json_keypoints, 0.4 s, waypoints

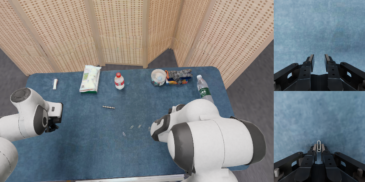R 341 -273 22, 0 -1 -100, -21 -98 1, 9. L 343 357 186, 0 0 -100, -100 -6 0, 24. Camera 32 -46 1084, 49 -2 -87, -2 -100 1
{"right": {"points": [340.2, -271.9, 141.6, 343.8, -259.3, 21.4, 337.6, -287.4, 21.7]}, "left": {"points": [342.5, 356.6, 306.3, 321.2, 355.3, 186.2, 364.9, 358.0, 186.4]}}

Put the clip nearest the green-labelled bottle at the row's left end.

{"right": {"points": [340.5, -268.5, 160.6, 343.6, -254.3, 40.6, 337.3, -282.5, 40.6]}, "left": {"points": [342.4, 356.7, 306.3, 321.3, 355.2, 186.2, 364.8, 358.0, 186.4]}}
